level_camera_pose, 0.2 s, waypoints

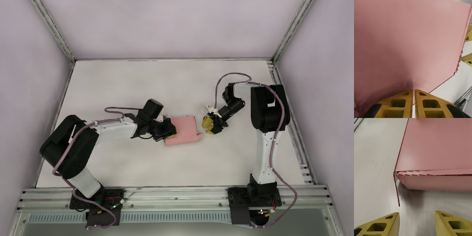R 133 822 407, -72 56 -40, -29 28 92, 32. L -11 801 372, 67 74 12, 72 -68 14, 0. Camera 852, 0 87 49, 100 0 0
R533705352428556460471528592032 L497700343567574512572432514000

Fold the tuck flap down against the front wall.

R534703347427550454472539588031 L497702343565575511574434515000
